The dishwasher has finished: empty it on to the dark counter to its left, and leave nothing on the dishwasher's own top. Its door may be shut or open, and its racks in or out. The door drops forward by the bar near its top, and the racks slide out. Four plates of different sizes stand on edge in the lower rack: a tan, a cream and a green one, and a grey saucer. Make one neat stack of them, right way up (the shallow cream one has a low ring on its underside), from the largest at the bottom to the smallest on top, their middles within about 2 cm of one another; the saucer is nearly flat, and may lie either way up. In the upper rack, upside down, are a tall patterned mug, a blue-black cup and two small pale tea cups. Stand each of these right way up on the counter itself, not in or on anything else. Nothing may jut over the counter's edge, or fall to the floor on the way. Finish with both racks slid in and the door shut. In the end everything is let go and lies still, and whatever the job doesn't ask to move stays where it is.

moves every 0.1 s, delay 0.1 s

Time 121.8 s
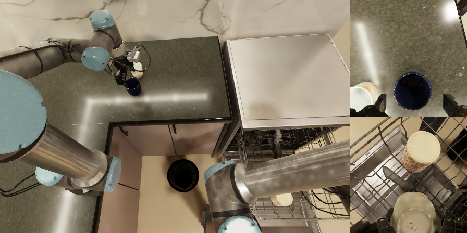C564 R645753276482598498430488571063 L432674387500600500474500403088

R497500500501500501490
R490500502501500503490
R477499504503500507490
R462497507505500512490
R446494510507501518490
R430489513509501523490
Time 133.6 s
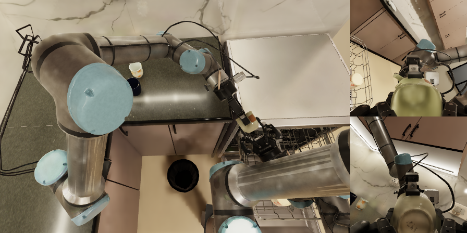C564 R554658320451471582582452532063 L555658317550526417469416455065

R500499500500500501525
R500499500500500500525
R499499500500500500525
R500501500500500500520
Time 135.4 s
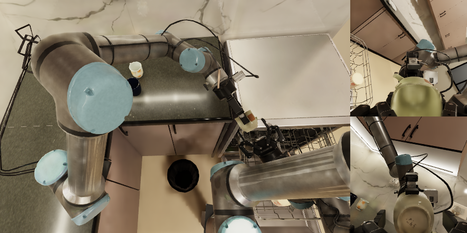C564 R554658318451471582582452532088 L554658318549527417469416455065

R503502494 L496497508
R503502495 L496497507
R503502495 L496498507
R502501495 L497498506
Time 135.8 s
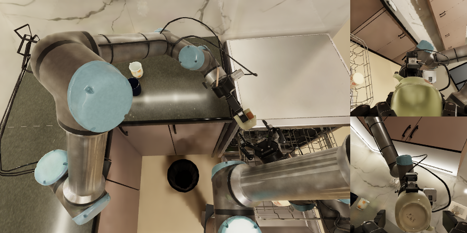C564 R555658317451471582582452532088 L553657319549527417469416455065

R502501496 L497498505
R502501496 L497498505
R502501496 L497499505
R502501496 L497499504
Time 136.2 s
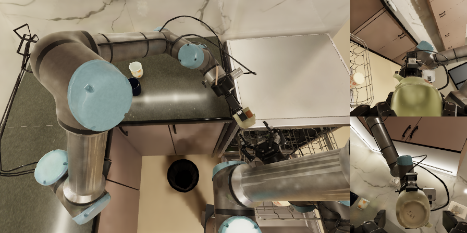C564 R556659316451471582582452532088 L552657320549527417469416455065

R502501497 L498499504
R501501497 L498499504
R501501497 L498498504
R501501497 L497498505
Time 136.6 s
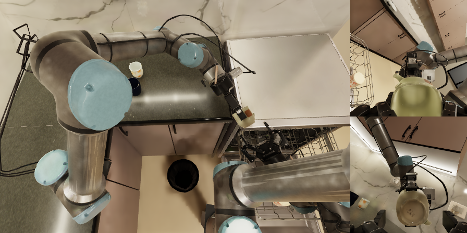C564 R556659315451471582582452532088 L552657321549527417469416455065

R501500497 L497499505
R502500496 L497499505
R501500497 L498499504
R501500498 L498499503
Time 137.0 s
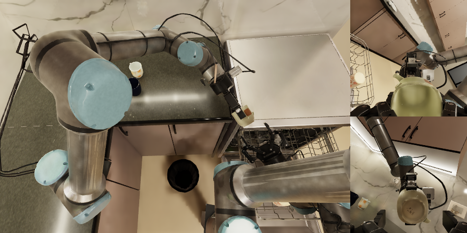C564 R557659314451471582582452532088 L551657322549527417469416455065

L499499502
hold
hold
hold
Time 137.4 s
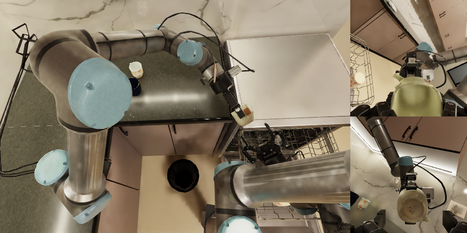C564 R557659314451471582582452532088 L551656323549527417469416455065

L498502502501501499490
L491507508505502499490
L480514518510504499490
L466524531517506500490
L451534546524508501490
L437543562531510503490
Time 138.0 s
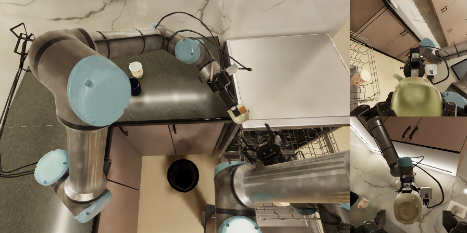C564 R557659314451471582582453532088 L545660328547534418467421448065

L424551579537511505490
L412555595542511508490
L429543578533508507490
L421543589536507510490
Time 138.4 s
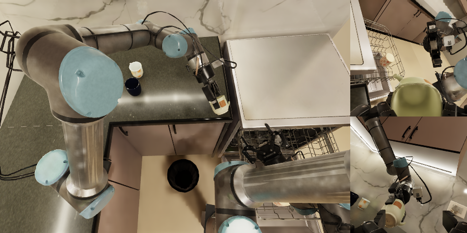C564 R557659314451471582582453532088 L530671345539556427464436432065

L412541600538505513490
L428531581530504511490
L416529594534503514490
L406524602535501517490
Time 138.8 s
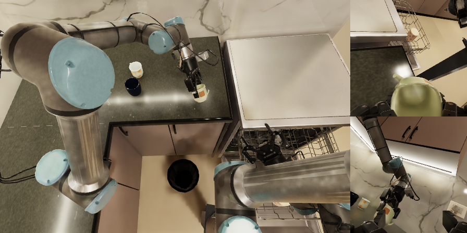C564 R557659314451471582582453532088 L512680367530578445464456418065

L424517582528501514490
L413512589530499516490
L408506590530498518490
L402501591531497519490
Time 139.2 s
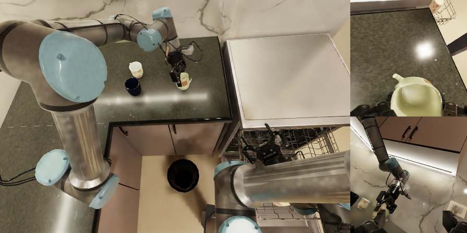C564 R557659314451471582582453532088 L492685389520592467467475409065

L422498571524497516490
L427494563522496515490
L437492551518496513490
L450493540514497510490
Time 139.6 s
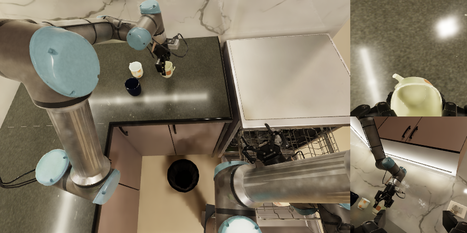C564 R557659314451471582582453532088 L471685410506599492472493404065

L465495527509498507490
L479497515505499504490
L489498507503499502490
L495499503
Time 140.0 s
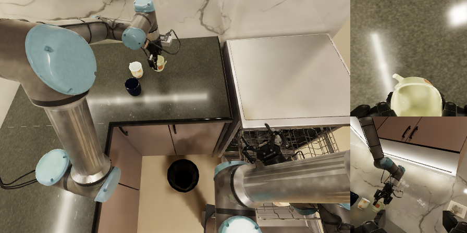C564 R557659314451471582582453532088 L463684417501600499474499403065

L498500501
hold
hold
hold
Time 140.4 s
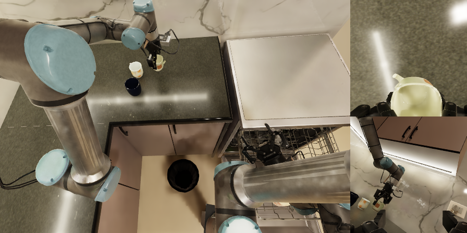C564 R557659314451471582582453532088 L462684417500600500474500403065

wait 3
R500501499
R499504498501499497500
R497509497501499494500
R495515495502498490500
R493521493503497486500
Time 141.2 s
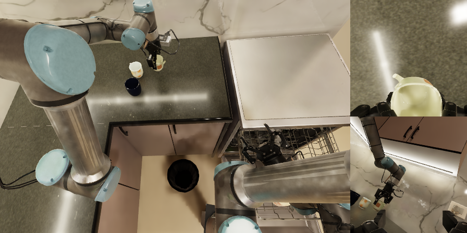C564 R556660314450471581581451532088 L462684417500600500475500403065

R491528490504496482500
R490535488505494479500
R490542485506493475500
R490549483506491472500
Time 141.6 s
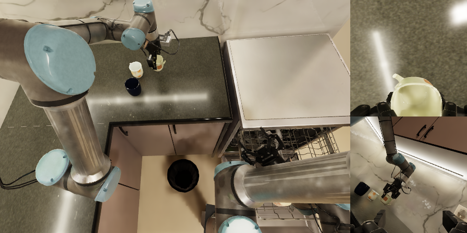C564 R554666312443477579572439533088 L462684417500600500475500403065

R492556480507490468500
R494563478507489466500
R497569476507487463500
R501575474507486461500
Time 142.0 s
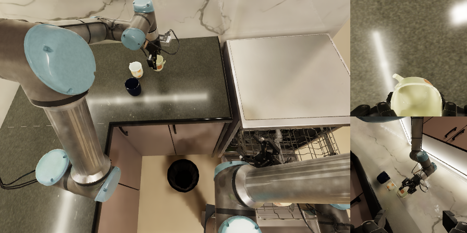C564 R552679307433489573551421535088 L462684417500600500475500403065

R506580471506485460500
R511584469505484458500
R518587467504483457500
R525588465503482457500
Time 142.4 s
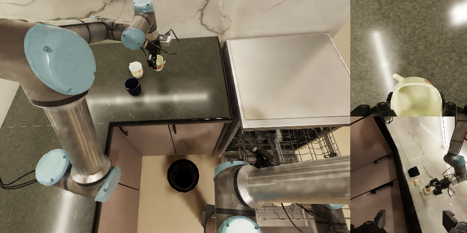C564 R553700300424514563512407535088 L462684417500600500475500403065

R532588463502481457500
R539586462501480457500
R546584460500479457500
R553580459498479457500
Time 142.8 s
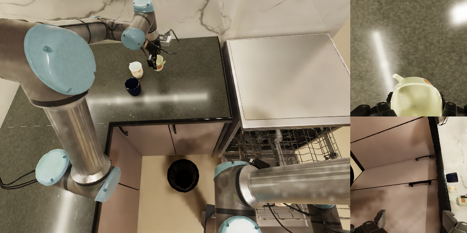C564 R561722291424541551473410533088 L462684417500600500475500403065

R559575459497479458500
R564569459495480459500
R568562459494480460500
R570554460493481461500
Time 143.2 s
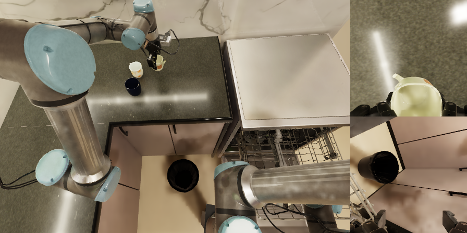C564 R575740280436568537438427528088 L462684417500600500475500403065

R571546460492482463500
R570538462491483465500
R568531463491485468500
R565524466491486470500
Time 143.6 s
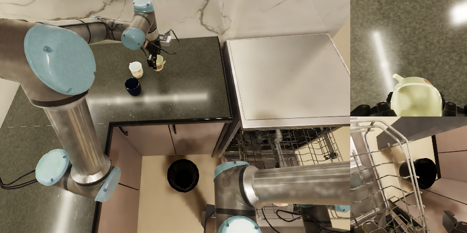C564 R589750272453585524417448522088 L462684417500600500475500403065

R561518468491488473500
R556512471491489475500
R550508473491491478500
R544505477492492481500
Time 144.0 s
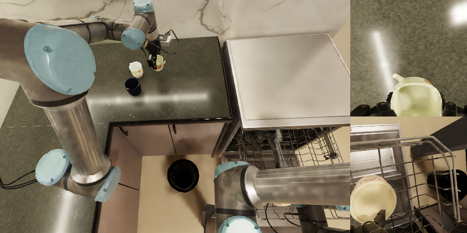C564 R606755263475596512405473515088 L462684417500600500475500403065

R536502480493494484500
R528501485494495487500
R520500489496496491500
R512500493497498495500
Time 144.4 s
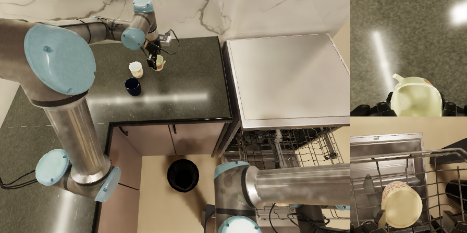C564 R614755258486599506402486512088 L462684417500600500475500403065

R506501496499499497500
R503501498
hold
hold
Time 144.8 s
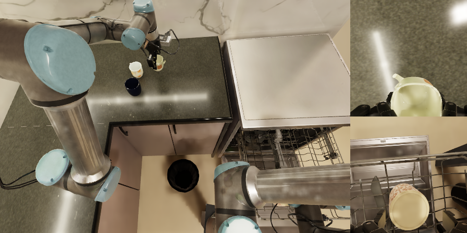C564 R616755257490599504401490510088 L462684417500600500475500403065

hold
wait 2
R499502500499499499500 L500505500
R499503501499498498500 L500511500
R500504501499497496500 L500517500
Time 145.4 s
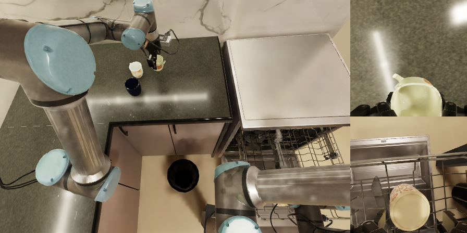C564 R616756257490599504401490510088 L462684417500600500475500403065

R500505502499496495500 L500521500
R501506502499496494500 L500523500
R501506502499495493500 L500524500
R501506502499496493500 L500523499
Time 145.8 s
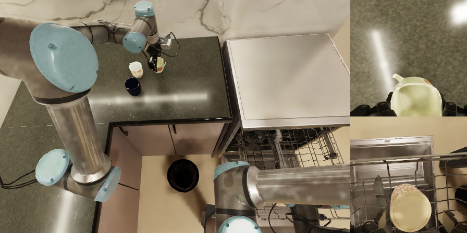C564 R616757257494600503401494508088 L462688417500600500475500403065

R501510502498495492500 L500518499
R501514502498495492500 L500512499
R501517503498495492500 L500507500
R501518503498495492500 L500504500
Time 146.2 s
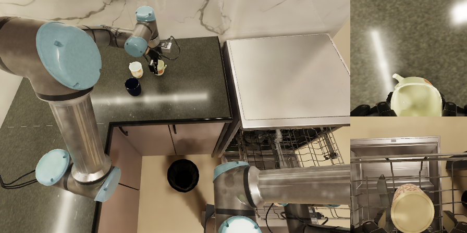C564 R617760258501600501400501504088 L462693417500600500475500403065

R501515502499496493500
R501514502499497495500
R501513501499498497500
R501513501
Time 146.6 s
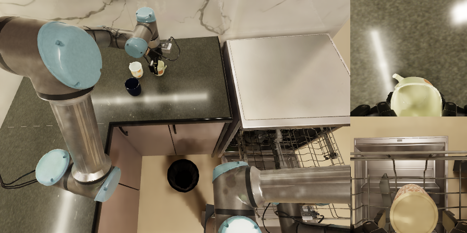C564 R617763258506600500400506501088 L462694417500600500475500403065

R502513500
R502512500
R502511500
R501510500
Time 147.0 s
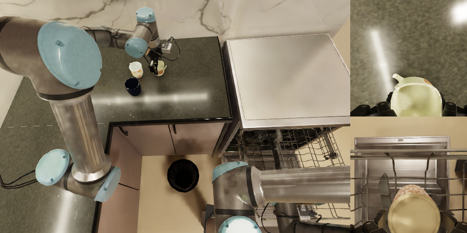C564 R617766258507600500400507500088 L462694417500600500475500403065

R501509500
R501508501
R501507501
R501506501
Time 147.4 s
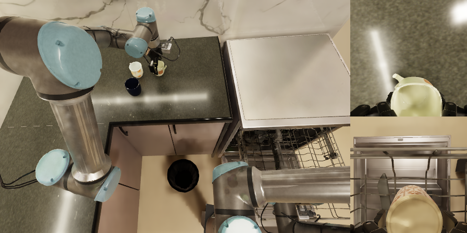C564 R617768258507600500400507500088 L462694417500600500475500403065

R501506500
R501505500
R501505500
R501504500
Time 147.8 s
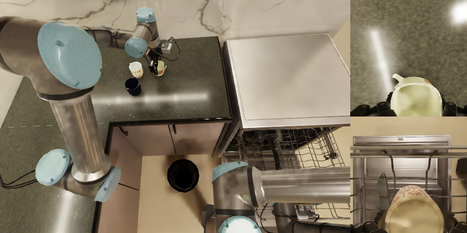C564 R617770258507600500400507500088 L462694417500600500475500403065

R502504500
R502504500
R501504500
R501504500
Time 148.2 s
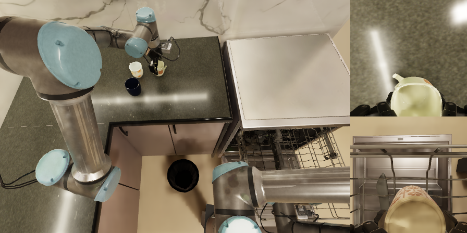C564 R617771258507600500400507500088 L462694417500600500475500403065

R501504500
R501504500
R501504500
R501504500
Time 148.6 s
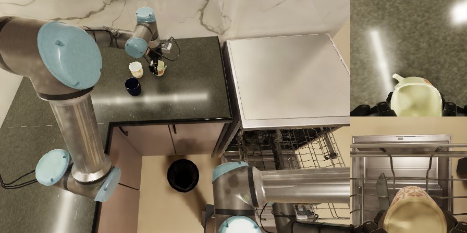C564 R617772258507600500400507500088 L462694417500600500475500403065

R501503500
R501502500
hold
hold
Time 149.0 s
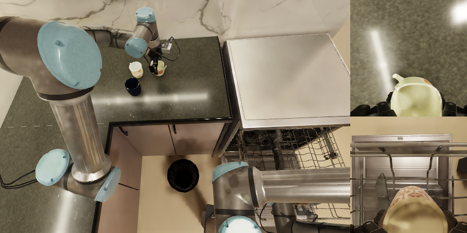C564 R618773258507600500400507500088 L462694417500600500475500403065

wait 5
R500499500500500500460 L500500500500500500523
R500498500500500500460 L500500500500500500523
R500498500500500500460 L500500500500500500523
R500498500 L500500500500500500523
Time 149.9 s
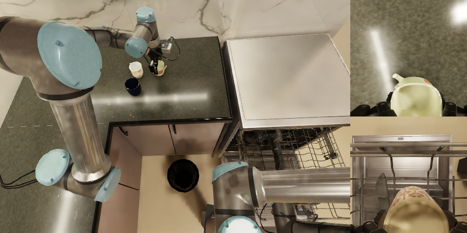C564 R618773258507600500400507500084 L462694417500600500475500403065

R500495500500500500460 L500500500500500500522
R500496500500500500460 L500500500500500500505
R500494500500500500460 L500496500
R500492500 L500491500
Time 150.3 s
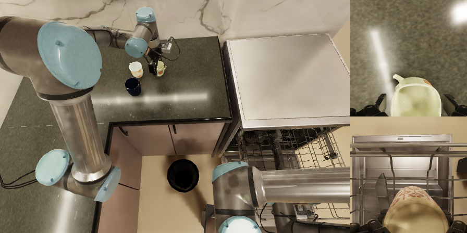C564 R617772258507600500400507500080 L462694417500600500475500403088

R500490500 L500485500
R501488500 L500481499
R501486500 L500478499
R501485500 L500477499
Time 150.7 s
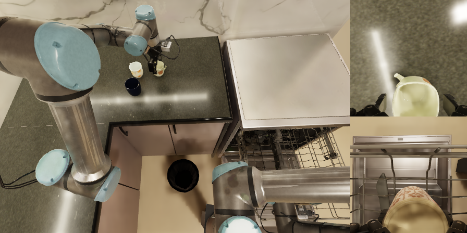C564 R617770258507600500400507500080 L462690417500600500475500403088

R500488500 L500480499
R500487500 L500480500
R500487500 L500479500
R500486500 L500478500
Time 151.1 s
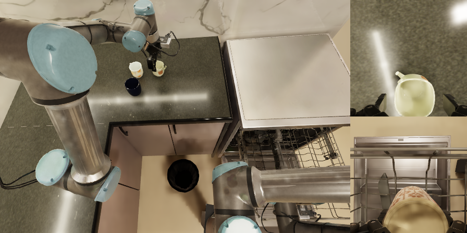C564 R617767258507600500400507500080 L462686417500600500475500403088

R500486500 L500476500
R500486500 L500476499
R500487500 L500477499
R500490500 L500483499
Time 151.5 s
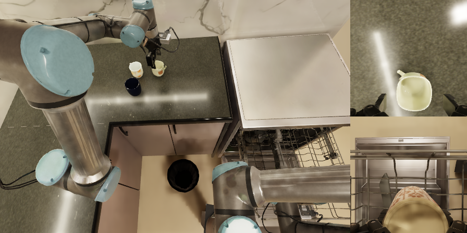C564 R617764258507600500400507500080 L462679417500600500475500403088

R500493500 L500489500
R501495500 L500494500
R501497500 L500497500
R501498500
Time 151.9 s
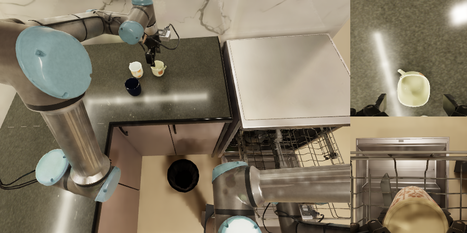C564 R617762258507600500400507500080 L462677417500600500475500403088

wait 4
R499501500
R498501501502501502490
R495500503503502504490
R492500506505504507490
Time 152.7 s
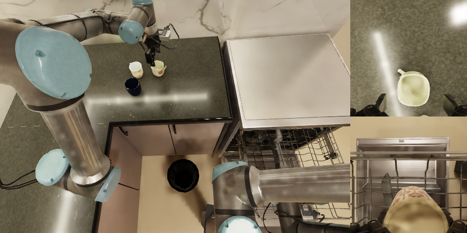C564 R617762258506600500400506500080 L462677417500600500475500403088

R489497508506506510490
R486495511508508513490
R483492513509510516490
R480488515510512519490
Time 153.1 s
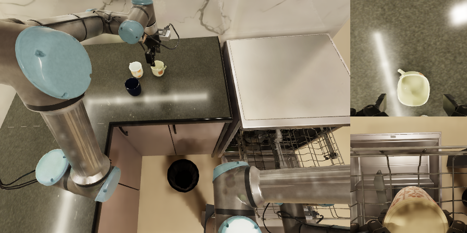C564 R614762260499600505400499504080 L462677417500600500475500403088

R477484518511514521490
R475478520512515523490
R473472522513517524490
R472466523513518525490
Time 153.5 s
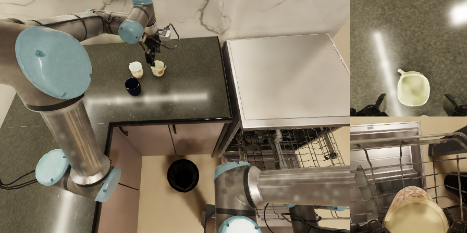C564 R609758264483597515403481514080 L462677417500600500475500403088

R471460524513519526490
R471454525512519527490
R471449525512520527490
R473446525511520527490
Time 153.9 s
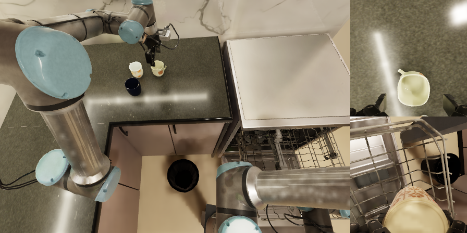C564 R601748271464588531414456526080 L462677417500600500475500403088

R475443524510519526490
R477442523509519525490
R480443522508517524490
R482446520507516522490
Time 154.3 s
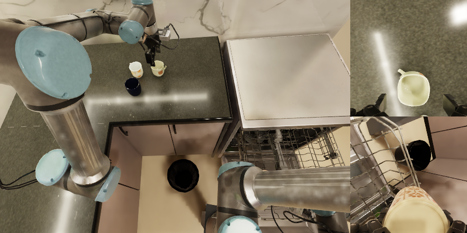C564 R595735277453576545431436534080 L462677417500600500475500403088

R485450518507515520490
R488456515506513517490
R491464512504510513490
R495473509503507510490
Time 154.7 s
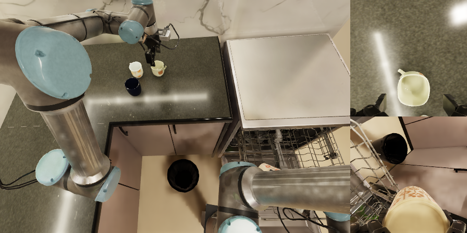C564 R592724281448566554444426537080 L462677417500600500475500403088

R497482506502505506490
R499490503501503504490
R500494501
R501497500
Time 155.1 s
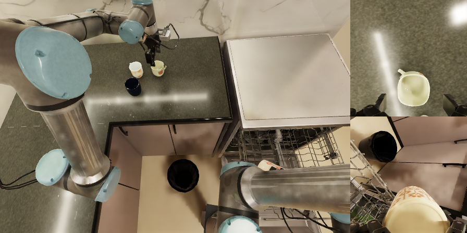C564 R590719283446561558451421538080 L462677417500600500475500403088

hold
hold
R498498502
R491494507501501504490
